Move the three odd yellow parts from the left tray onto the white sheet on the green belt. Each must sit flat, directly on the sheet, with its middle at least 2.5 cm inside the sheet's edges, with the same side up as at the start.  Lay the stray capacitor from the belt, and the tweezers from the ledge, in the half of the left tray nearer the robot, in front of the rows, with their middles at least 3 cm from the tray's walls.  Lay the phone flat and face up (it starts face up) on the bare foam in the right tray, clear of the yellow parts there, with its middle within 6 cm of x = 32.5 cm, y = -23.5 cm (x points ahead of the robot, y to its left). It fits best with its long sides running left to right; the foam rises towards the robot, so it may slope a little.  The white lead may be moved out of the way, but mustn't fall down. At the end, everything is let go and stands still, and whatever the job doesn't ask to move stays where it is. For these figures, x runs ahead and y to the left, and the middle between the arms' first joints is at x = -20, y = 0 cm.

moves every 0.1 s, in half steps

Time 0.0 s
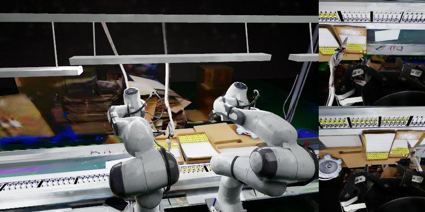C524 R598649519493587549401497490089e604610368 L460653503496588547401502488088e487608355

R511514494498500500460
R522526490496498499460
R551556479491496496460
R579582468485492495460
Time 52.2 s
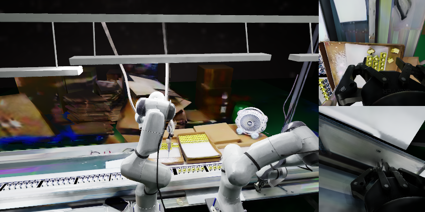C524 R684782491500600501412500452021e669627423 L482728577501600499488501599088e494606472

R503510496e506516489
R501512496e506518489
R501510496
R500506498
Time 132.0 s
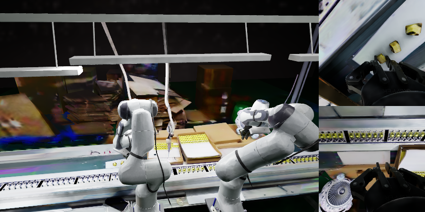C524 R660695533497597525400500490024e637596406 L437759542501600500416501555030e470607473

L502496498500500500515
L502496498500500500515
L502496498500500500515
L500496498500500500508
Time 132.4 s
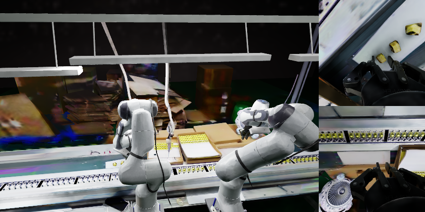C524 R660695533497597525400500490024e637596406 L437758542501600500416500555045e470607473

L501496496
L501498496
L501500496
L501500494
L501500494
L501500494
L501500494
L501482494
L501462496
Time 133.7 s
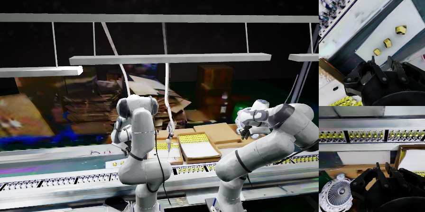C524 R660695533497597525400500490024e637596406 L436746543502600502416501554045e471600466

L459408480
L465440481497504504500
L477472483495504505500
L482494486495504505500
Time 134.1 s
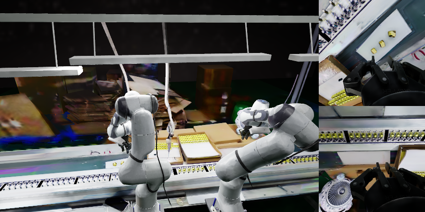C524 R660695533497597525400500490024e637596406 L431733542503600503415501553045e471594458

L486502489495506505500
L487504492495504505500
L485502495495504505500
L485500495495504505500
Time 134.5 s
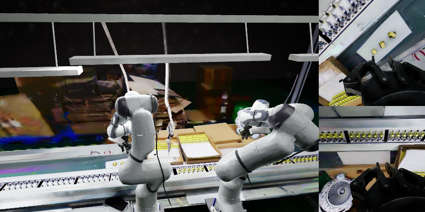C524 R660695533497597525400500490024e637596406 L431733541503600502416501554045e471594458

L486500497497504504500
L492500500
L495500503
L497500504
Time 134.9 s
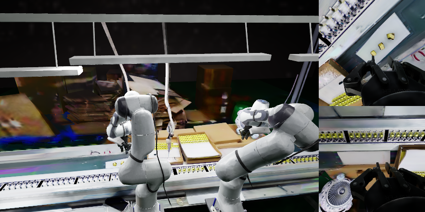C524 R660695533497597525400500490024e637596406 L430733540501600501416500555045e471594458

L497500504
L499500504
L499500504
L499500504
L499500504
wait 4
L495504483500504500473
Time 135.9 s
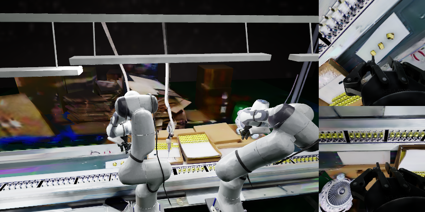C524 R660695533497597525400500490024e637596406 L430733540501600501417500555045e471594458

L493504464500508500473
L483502417500520500474
L479502374500532500490
L474494336502540500500
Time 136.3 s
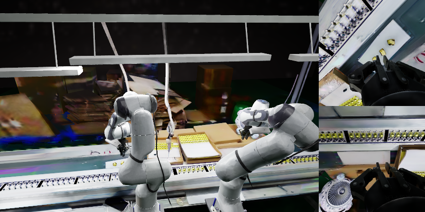C524 R660695533497597525400500490024e637596406 L427735534501600498421502561017e470593456

L476486316506544499500
L481480307508546500500
L486478306508548500500
L489478311510548500500
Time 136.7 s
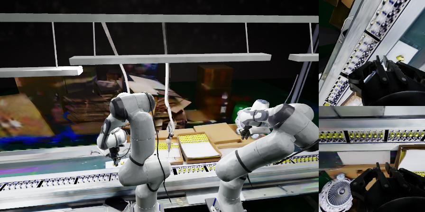C524 R660695533497597525400500490024e637596406 L420735507501600496436504577017e468587443

L492480315510548500500
L491482319511548498500
L493484324511548498500
L496492328512550500500
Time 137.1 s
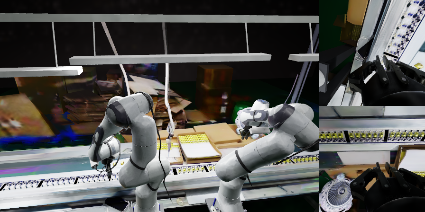C524 R660695533497597525400500490024e637596406 L414734475502600494459506591017e468583425

L499500333514550501500
L522544364514544501500
L540584394514538501500
L539584442512528502500
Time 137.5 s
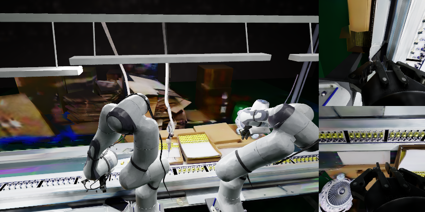C524 R660695533497597525400500490024e637596406 L414740453502600500479501598017e468583417

L530578471504518503500
L528576481497512506500
L532606482495514507500
L532624480495510505500e322584578
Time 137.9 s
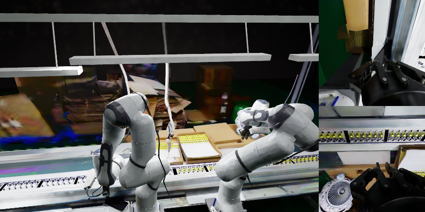C524 R660695533497597525400500490024e637596406 L418749451501600500486501599017e462585430

L533644474499506504500e281612559
L535642478e279616540
L538634491507502497500e290618525
L535606507509502496500e333600511
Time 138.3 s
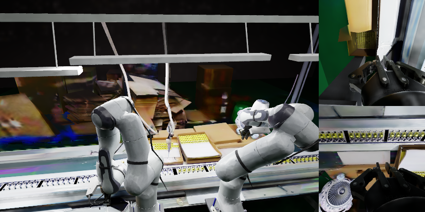C524 R660695533497597525400500490024e637596406 L420762446500600497488503599017e445594437

L524570515507502495500
L508534512
L498504512
L496490509503500507500
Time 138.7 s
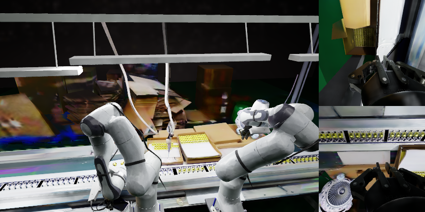C524 R660695533497597525400500490024e637596406 L422771448503600499488501599017e432603438

L501486504503500507500
L504488499
L509490494
L510490490
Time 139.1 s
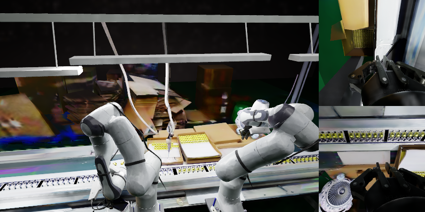C524 R660695533497597525400500490024e637596406 L421770449501600500489500599017e432603438

L506492491
L501492494
L498494498
L498496500
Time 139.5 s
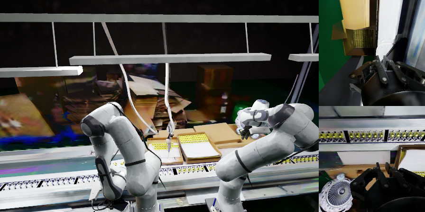C524 R660695533497597525400500490024e637596406 L422769448500600500488500599017e432602438

hold
hold
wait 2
L509516498
L515530495
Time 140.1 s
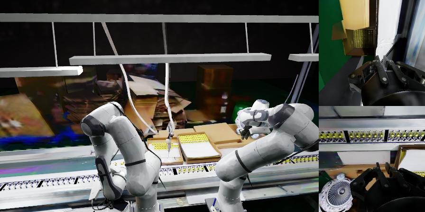C524 R660695533497597525400500490024e637596406 L422769448500600500488500599017e432602438

L522548492
L525560488
L524564490e440576540
L520562494e447574543
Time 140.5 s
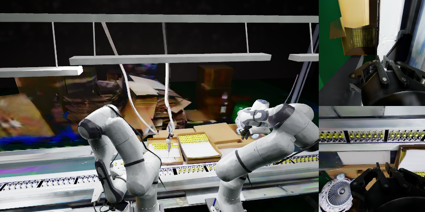C524 R660695533497597525400500490024e637596406 L426773447501600501489499599017e427607439

L508558489
L498546491
L490544498
L488544500
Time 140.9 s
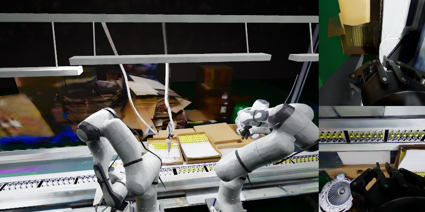C524 R660695533497597525400500490024e637596406 L428777446501600501488499599017e424612441

L488542498e480548541
L489542496e482546541
L489540494
L489536494
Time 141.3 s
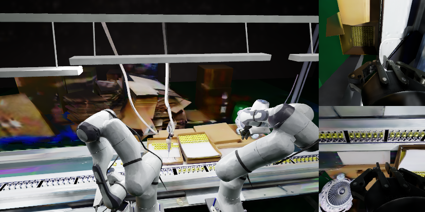C524 R660695533497597525400500490024e637596406 L428779447502600502488499599017e423614444

L489534496
L489534494
L489534494
L489534494
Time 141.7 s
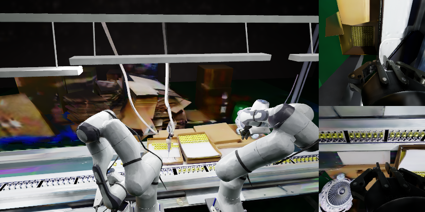C524 R660695533497597525400500490024e637596406 L428780447502600502488499599017e422615444

L489534494
L489532494
L489530494
L489530492
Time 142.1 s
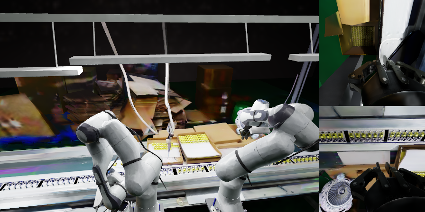C524 R660695533497597525400500490024e637596406 L427781447501600502488499599017e421617445

L489528492
L493526495
L497520495
L500512498
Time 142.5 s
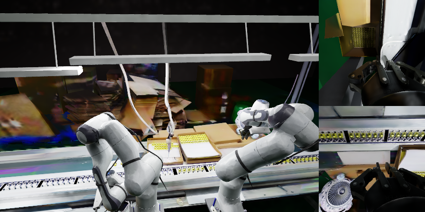C524 R660695533497597525400500490024e637596406 L426783446500600500488500599017e420620447

L500504498
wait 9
L500502498
L500500498
L500500498498500498483
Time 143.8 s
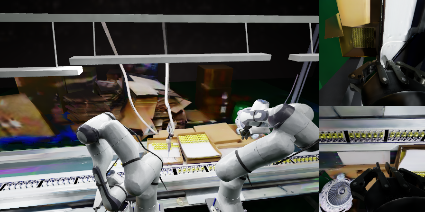C524 R660695533497597525400500490024e637596406 L426783446500600500488500599017e420620448

L500500498498500498483
L500500498498500498484
L503500494
L503498494
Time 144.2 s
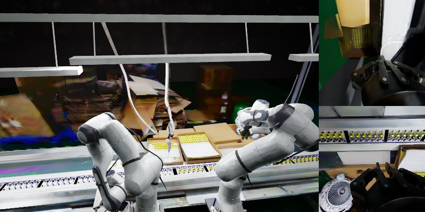C524 R660695533497597525400500490024e637596406 L426784447500600500489499599003e420620448

L503498494
L503498494
L503498494
L503498494
L503498494
L503498494
L503498494
L503498494
L503498494
L503498494
L503498494
L503498494
L503498494
L503498494
L503498494
L503498494
L503498494
L503498494
L501494492
L498492491
L494486489
L492480488
L492472488
L494462491
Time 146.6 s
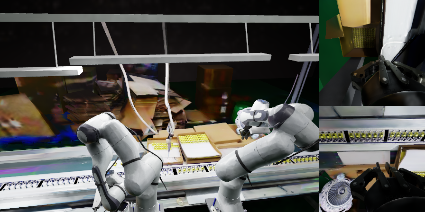C524 R660695533497597525400500490024e637596406 L425783446501600499488501599003e421619447

L495454495
L496446499
L494448499
L491450496
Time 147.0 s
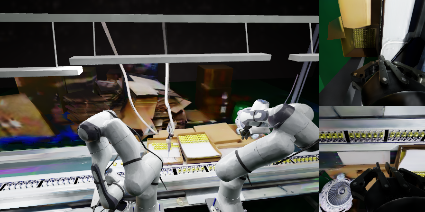C524 R660695533497597525400500490024e637596406 L423781446501600499488501599003e423616446

L487458495502498500497
L483464495
L465470491
L445474492
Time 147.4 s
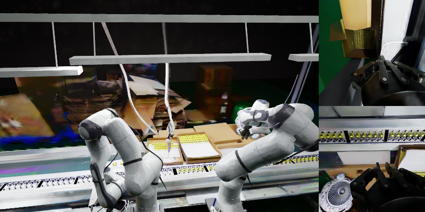C524 R660695533497597525400500490024e637596406 L420779446501600499487501599003e425612444

L408476491
L380478490
L362478488
L356480485502502500497
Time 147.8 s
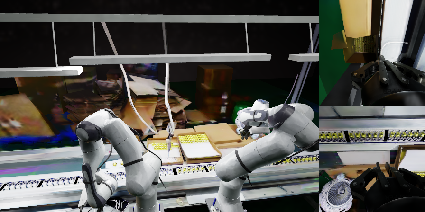C524 R660695533497597525400500490024e637596406 L403778444501600499485501599003e424610437

L356482485
L360484488502502500497
L361486492e478506433
L362490496504502499497e472516432
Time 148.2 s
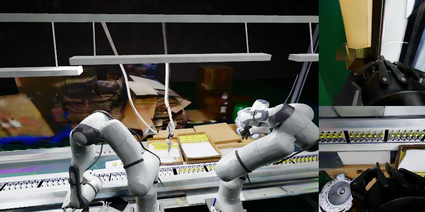C524 R660695533497597525400500490024e637596406 L385777441501600498486502599003e422610431

L364496497
L368502498
L394512502
L415518508
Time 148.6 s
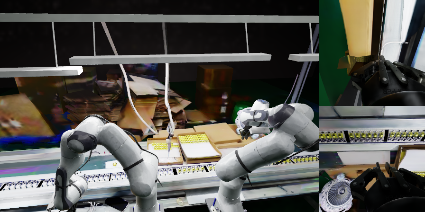C524 R660695533497597525400500490024e637596406 L364776439501600498484502599003e417613424

L447526510
L469530513e472536474
L484526511e478530476
L490522510
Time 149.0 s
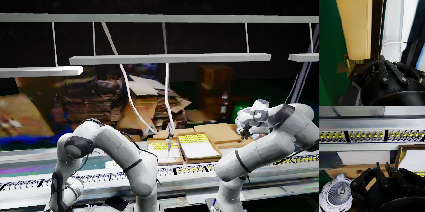C524 R660695533497597525400500490024e637596406 L360780439501600498486502599003e414618422

L490514510
L490510512
L489504514
L487498514
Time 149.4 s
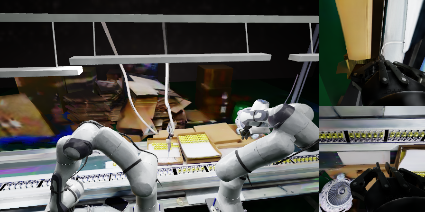C524 R660695533497597525400500490024e637596406 L360783438502600498486503599003e412620422

L487496514
L488496512
L490496512
L490496512
L492496511
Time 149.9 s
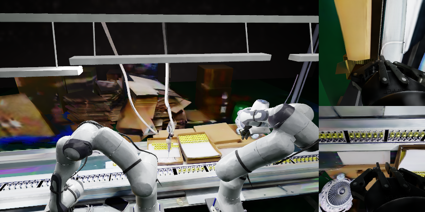C524 R660695533497597525400500490024e637596406 L360783439502600499486502599003e412621422

L495496507
L498498502
hold
hold
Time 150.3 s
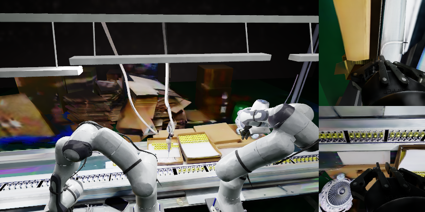C524 R660695533497597525400500490024e637596406 L359782440501600500485500599003e412621420

hold
hold
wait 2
L500498500500500502514
L500494500500500502512
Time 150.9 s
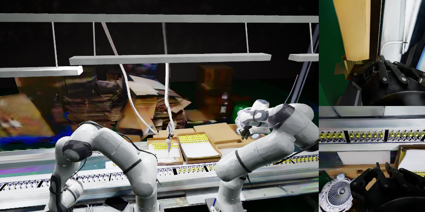C524 R660695533497597525400500490024e637596406 L359782440501600500485500599009e412621420

L500490500500500502512
L502484500
L508454500
L512426500
